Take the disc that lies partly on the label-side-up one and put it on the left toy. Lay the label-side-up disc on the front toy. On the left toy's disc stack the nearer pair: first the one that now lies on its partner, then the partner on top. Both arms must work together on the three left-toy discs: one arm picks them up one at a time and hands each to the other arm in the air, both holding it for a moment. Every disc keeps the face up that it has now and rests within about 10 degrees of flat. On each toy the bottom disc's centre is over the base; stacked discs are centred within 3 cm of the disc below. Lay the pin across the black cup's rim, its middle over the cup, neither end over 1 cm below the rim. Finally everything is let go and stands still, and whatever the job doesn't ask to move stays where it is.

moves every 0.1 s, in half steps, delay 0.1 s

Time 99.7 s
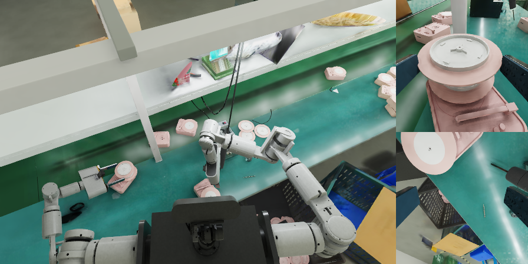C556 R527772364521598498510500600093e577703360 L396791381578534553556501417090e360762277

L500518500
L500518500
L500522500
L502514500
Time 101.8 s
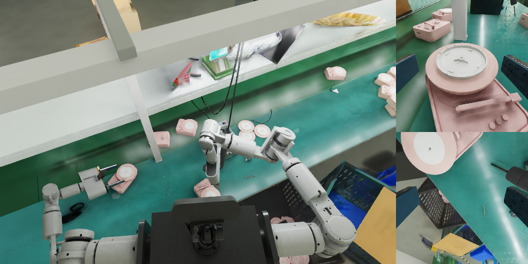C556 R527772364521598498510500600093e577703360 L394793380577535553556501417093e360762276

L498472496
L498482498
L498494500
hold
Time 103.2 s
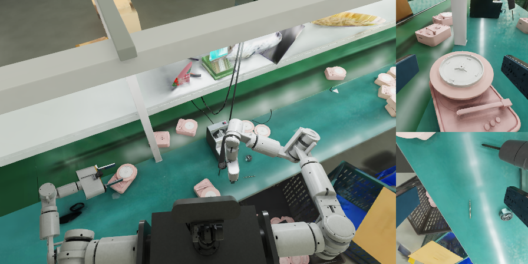C556 R545779372509600503494498600093e603711364 L394788380577535553556502417093e359761275

hold
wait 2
R508512505498500502500e516510499
R538542521496498506500e554534492
R575576536495498510500e597560481
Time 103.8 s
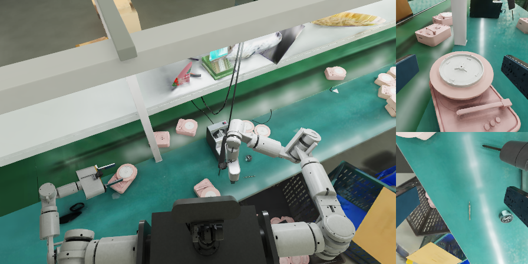C556 R546781373507600502492498600093e607713363 L394788380577535553556502417093e359761275

R608600542495498510500e624570464
R627606536497498508500e627566452
R622590525500498504500e610552449
R587558511e569530463
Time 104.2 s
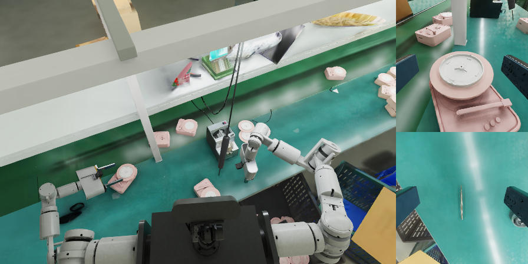C556 R568800381501600500489500599093e628725357 L394788380577535553556502417093e359761275

R536524503e527510484
R506506500
hold
hold
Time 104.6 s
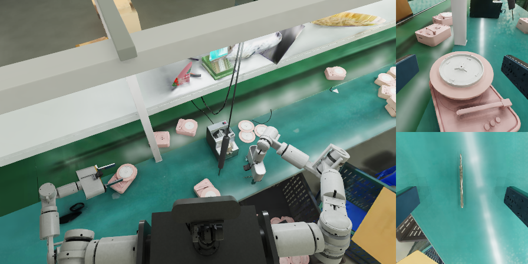C556 R576806382501600500490500599093e636728352 L394788380577535553556502417093e359761275

hold
R498506500500498500460
R496510500500498500460
R496512500500500500460
R498508498500500500460
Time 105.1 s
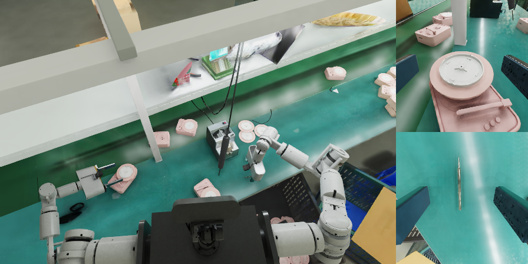C556 R575806382500600500489500599064e636729352 L394788380577535553556502417093e359761275

R498508498500500500460
R500510500500500500473
R500510500500500500487
R500508500
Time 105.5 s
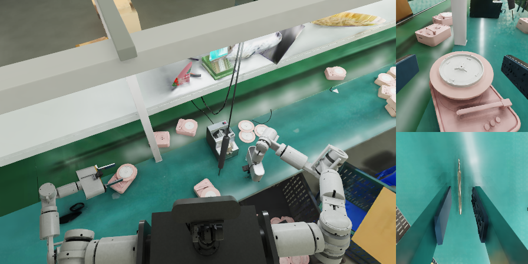C556 R575808382500600500489500599021e635730352 L394788380577535553556502417093e359761275

R500508500
R500508500
R500506500
R500506500
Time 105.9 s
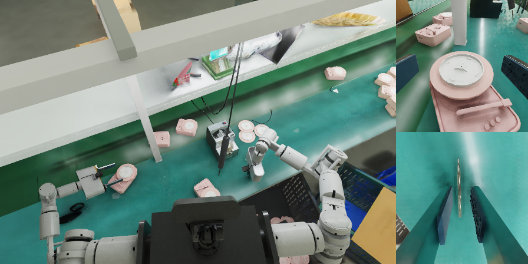C556 R575810382500600500489500599019e635730352 L394788380577535553556502417093e359761275

R500506500
R500504500
R500504500
R500506500
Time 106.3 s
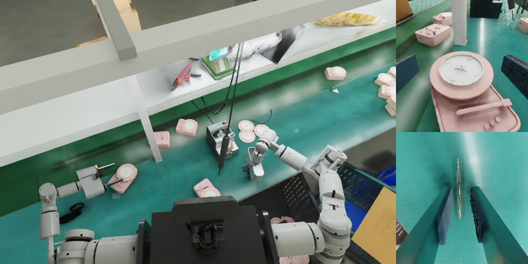C556 R575811382500600500489500599019e635731352 L394788380577535553556502417093e359761275

R500506500
R500504500
hold
R500502500
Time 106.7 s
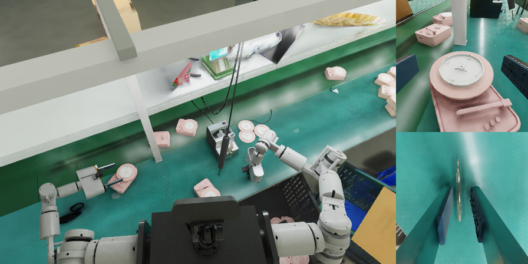C556 R575812382500600500489500599019e635731351 L394788380577535553556502417093e359761275

R502504500
hold
R500502500
R500504500
hold
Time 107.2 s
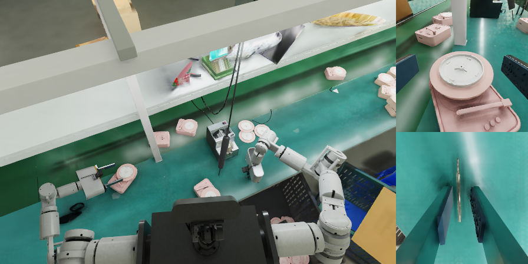C556 R575812382500600500489500599019e635731351 L394788380577535553556502417093e359761275

R500504498
hold
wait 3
R500500500500500500495
R500500500500500500495
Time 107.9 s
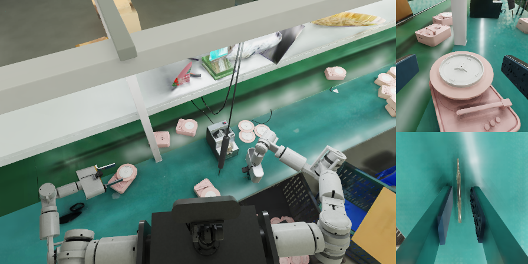C556 R575813382500600500489500599018e635732351 L394788380577535553556502417093e359761275

R500500500500500500494
R500500500500500500494
R500500500500500500495
R500500500500500500495
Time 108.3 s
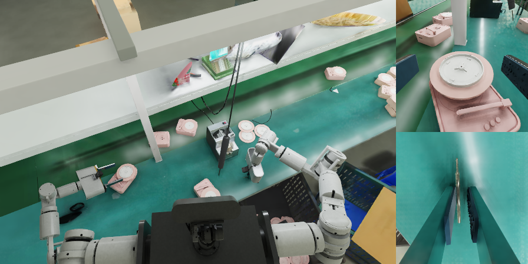C556 R575813382500600501489499599011e635732351 L394788380577535553556502417093e359761275

R500500500500500500495
R500500500500500500495
hold
hold
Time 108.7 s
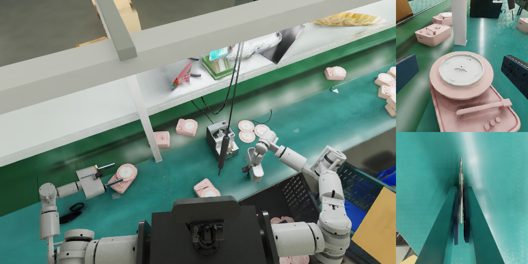C556 R575813382500600501489499599003e635732351 L394788380577535553556502417093e359761275

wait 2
R500490500500500500507
R500478500
R500472500
R500470502
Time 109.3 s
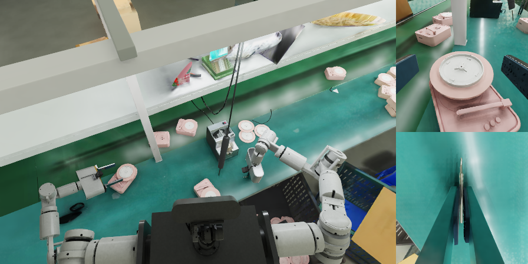C556 R574811381500600500488500599003e635731352 L394788380577535553556502417093e359761275

R500472502
R500472502
R500478502
R500490502
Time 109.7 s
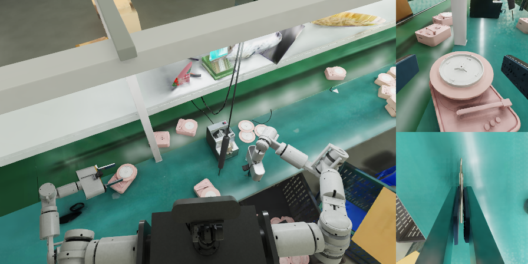C556 R574805381500600500488500599003e635728353 L394788380577535553556502417093e359761275

hold
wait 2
R501498512e494500502
R503496542502496500500e486498507
R508496574504494500500e477496512
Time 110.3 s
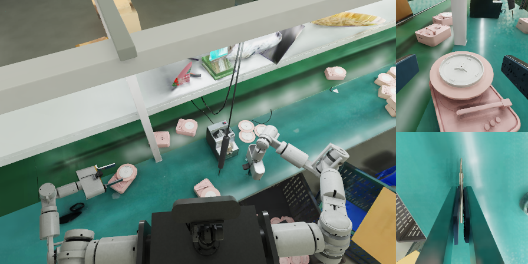C556 R575804384500600500488500599003e635728353 L394788380577535553556502417093e359761275

R513494593504494500500e469494514
R519494597502492500500e463492517
R525496586498490500500e463490517
R525500568496492500500e465492515
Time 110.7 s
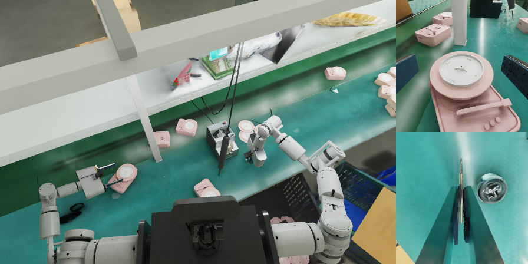C556 R579803402501600501481499598003e629727356 L394788380577535553556502417093e359761275

R522502546498494500500e473494510
R512504525498496500500e484496505
R505502510e492496503
hold
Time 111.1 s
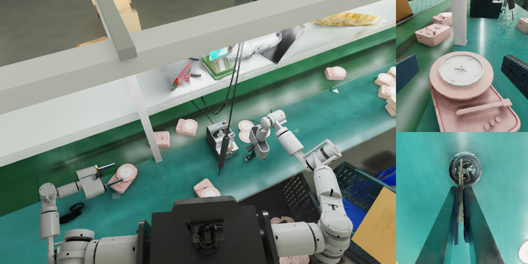C556 R583804411501600499477501597003e624725358 L394788380577535553556502417093e359761275

hold
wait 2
R488504499
R478510498
R474512496
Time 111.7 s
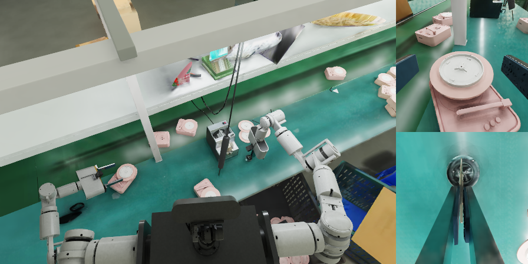C556 R581804411500600500477500597003e623725358 L394788380577535553556502417093e359761275

R476512496
R486512497
R496512498
R500510500
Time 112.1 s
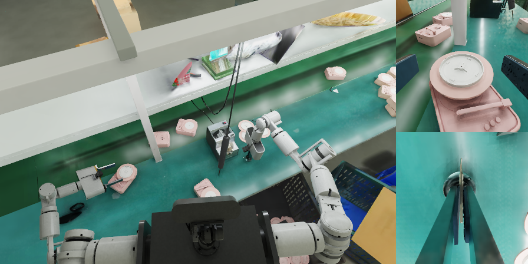C556 R578806411500600500477500597003e620726359 L394788380577535553556502417093e359761275

R500508500
R500504500500500500514
R500502500500500500508
hold
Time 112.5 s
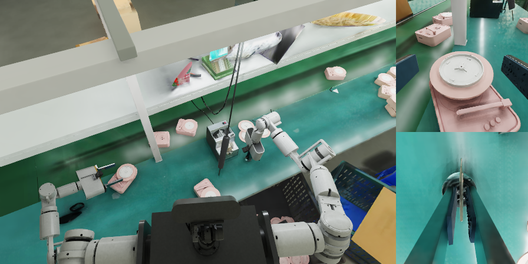C556 R578807411500600500477500597012e620727358 L394788380577535553556502417093e359761275

hold
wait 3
R500494500
R500488500
R500480500500500500540
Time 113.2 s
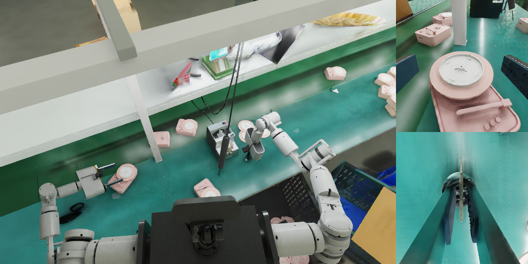C556 R577807411500600500477500597012e620727358 L394788380577535553556502417093e359761275

R500474500500500500540
R500480500500500500540
R500478500500500500540
R500474500500500500540
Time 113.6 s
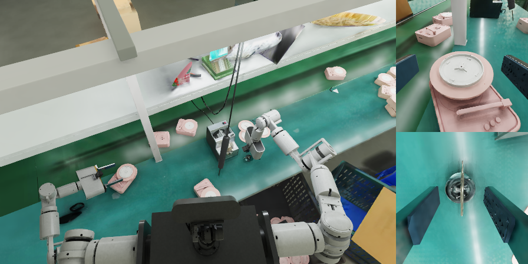C556 R577803411500600500476500597055e620725359 L394788380577535553556502417093e359761275

R500472502500500500533
R500470502500500500519
R500470500500500500506
R500484500
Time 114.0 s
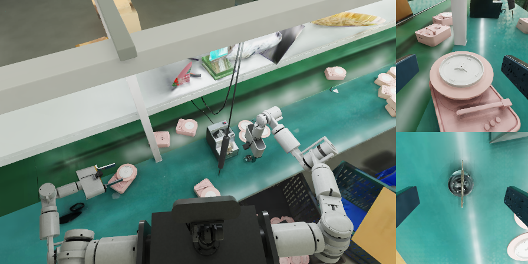C556 R577797411501600500476500597094e620722360 L394788380577535553556502417093e359761275

R500496500
hold
hold
hold
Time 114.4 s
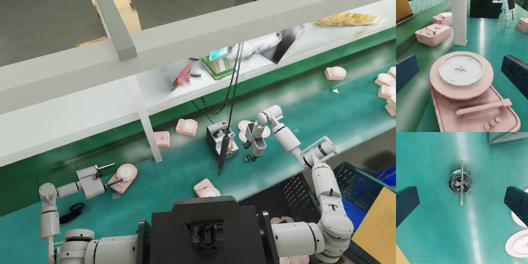C556 R577796411501600500476500597094e621722360 L394788380577535553556502417093e359761275

hold
hold
hold
hold
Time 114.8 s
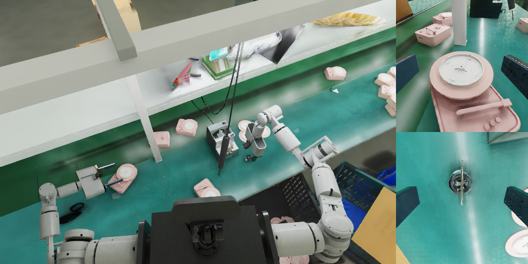C556 R577796411501600500476500597094e621722360 L394788380577535553556502417093e359761275

hold
hold
hold
hold
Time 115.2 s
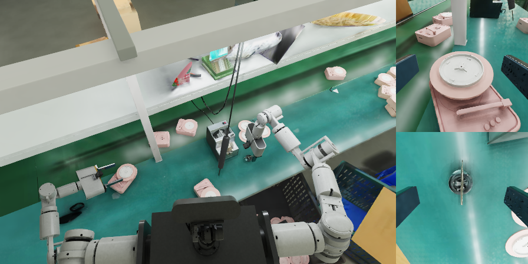C556 R577796411501600500476500597094e621722360 L394788380577535553556502417093e359761275

hold
hold
hold
hold
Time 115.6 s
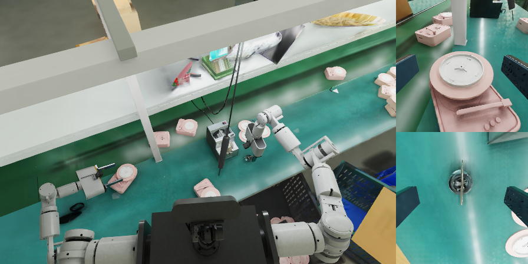C556 R577796411501600500476500597094e621722360 L394788380577535553556502417093e359761275

done
